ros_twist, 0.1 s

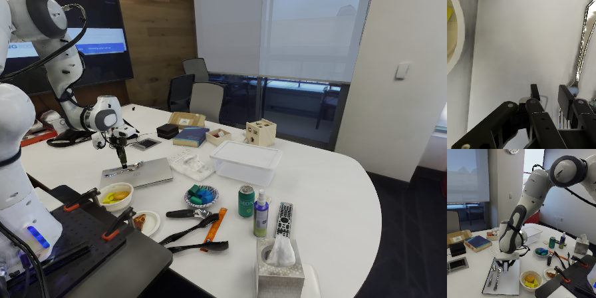R 462 300 89, -2 2 -100, 46 89 1, 28. Camera -61 -624 649, 75 48 -46, 52 -85 -2

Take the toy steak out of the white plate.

twist: {linear: {x: -0.068, y: -0.117, z: 0.001}, angular: {x: -0.02, y: 0.15, z: 0.41}}
gripper: {position: 0.069}
